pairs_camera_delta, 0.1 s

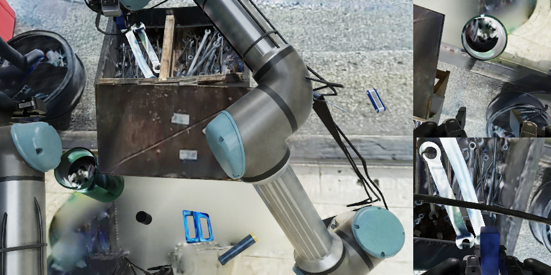R -243 -343 955, -7 20 98, -99 9 -9, 24. L -411 -51 785, 4 3 100, -97 24 3, 61. Camera 1064, -13 -36 -93

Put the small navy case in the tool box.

R: position x=+4 y=+8 z=+18 rotation rx=+0.2 ry=-0.2 rz=+0.1 grip=-24 | L: rotation rx=+0.0 ry=+0.0 rz=+0.1 grip=+1
